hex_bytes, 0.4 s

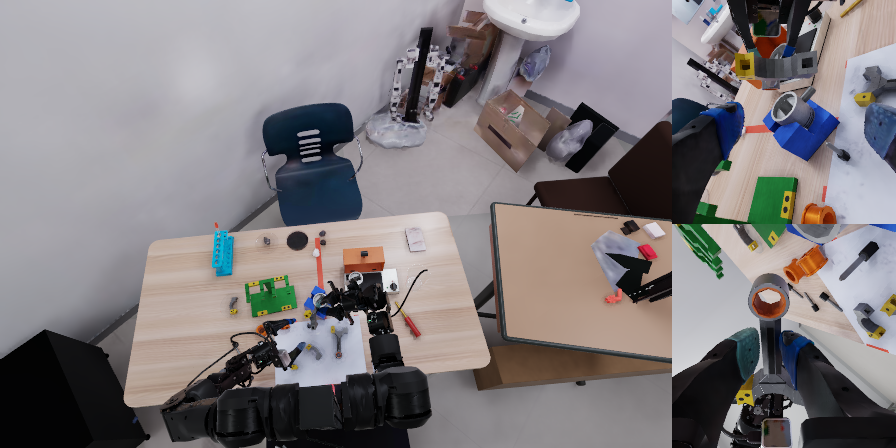R -80 1113 333, -86 51 0, 41 70 -58, 13. L -138 1102 254, 81 18 56, 32 66 -68, 75. Camera 1251, -2 87 50, 100 2 0

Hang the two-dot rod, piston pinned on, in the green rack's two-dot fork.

7F37E381180F7FA7FFFFF84D78183C8F491985D304
